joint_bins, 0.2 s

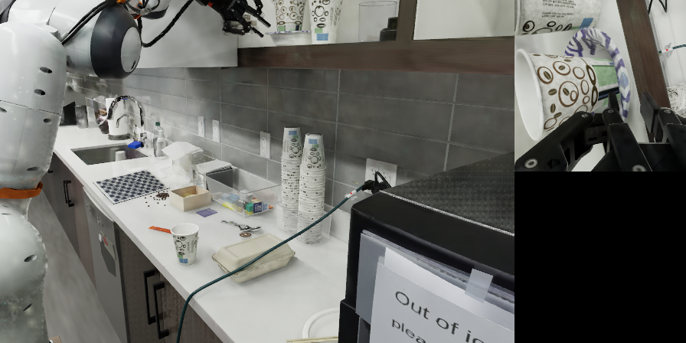R joints 8 19 41 -61 -64 96 -25, 670 263 704, 72 -39 -58, -53 23 -82, 28. Camera 13 -618 626, 56 78 -27, 81 -59 0

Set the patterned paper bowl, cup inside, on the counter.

128 129 127 128 128 129 128 82
